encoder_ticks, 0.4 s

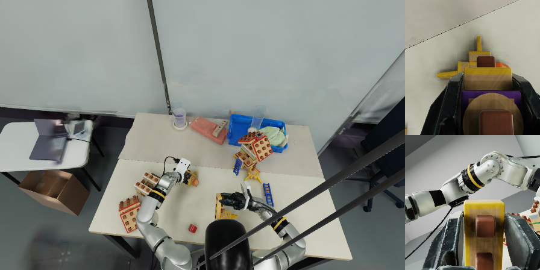R joints -32 -55 36 -7 90 11 57, 246 -13 226, 1 96 29, 88 13 -46, 31. L joints -69 56 -52 22 -72 50 -12, 421 138 113, 61 -36 -70, -50 -86 1, 31. Camera -103 78 1016, 66 -1 -75, 2 -100 3
1685,1420,2461,1966,3075,2168,2692,31,1258,2680,1452,2295,1227,2617,1911,31

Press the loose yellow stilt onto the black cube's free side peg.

1725,1380,2431,1944,2923,2040,2677,0,1334,2752,1521,2194,1181,2519,1876,0
